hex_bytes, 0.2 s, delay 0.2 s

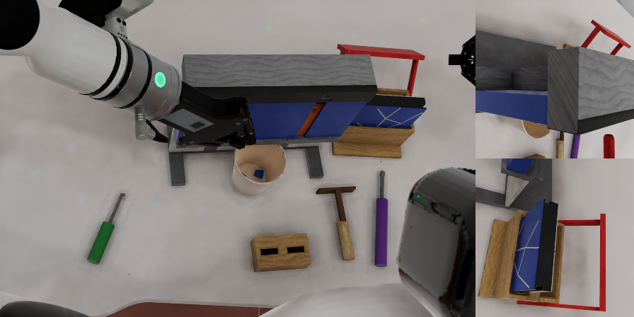R 445 702 485, -34 82 47, -10 -52 84, 0. L 120 631 303, 70 71 8, 70 -71 9, 8. Camera 860, 17 90 40, 98 -18 0

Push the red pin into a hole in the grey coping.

7AA7C38BA76A8507E7FFF7FE7FA800800800800FFF
